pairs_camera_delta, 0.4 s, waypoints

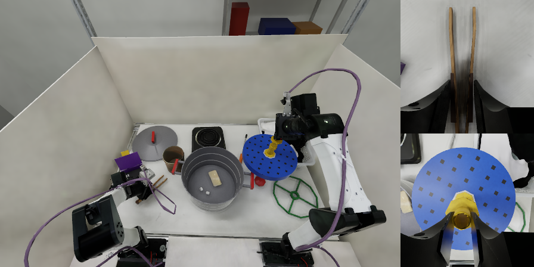R 332 9 684, 3 -1 100, 100 0 -3, 23. L -267 300 872, 51 0 86, 76 47 -45, 28. Camera 873, -2 -65 -76

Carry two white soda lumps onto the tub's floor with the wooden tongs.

R: position x=+0 y=+0 z=+0 rotation rx=+0.0 ry=+0.1 rz=+0.0 grip=-23 | L: position x=+0 y=-3 z=+5 rotation rx=+2.1 ry=+0.9 rz=-1.5 grip=+1
